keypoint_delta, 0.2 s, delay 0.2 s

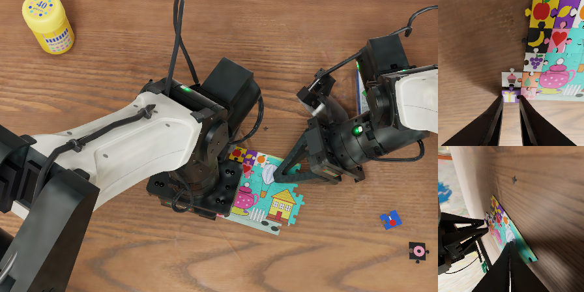R 41 838 323, -81 57 -15, 56 82 7, 0. L -69 832 281, -1 100 -2, 95 1 -30, 21. Camera 850, -5 92 40, 100 5 0

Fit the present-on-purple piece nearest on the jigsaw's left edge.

R505516493513521497516518496 L500500500511500497490500504
